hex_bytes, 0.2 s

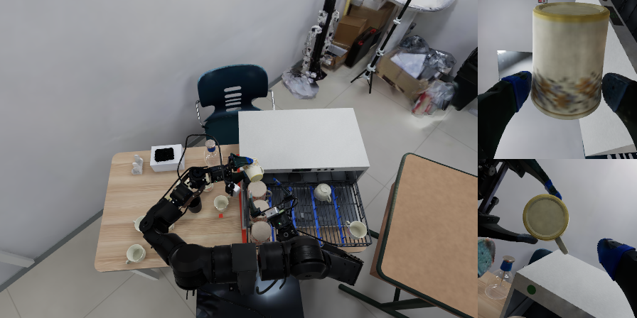R 63 910 407, -45 -38 81, 87 -38 31, 91. L 23 895 477, 94 15 31, -12 98 -14, 64. Camera 1263, -2 87 49, 100 2 0

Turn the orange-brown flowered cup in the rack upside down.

8028078047F08027F503C80480B8017FB7F47FABF0
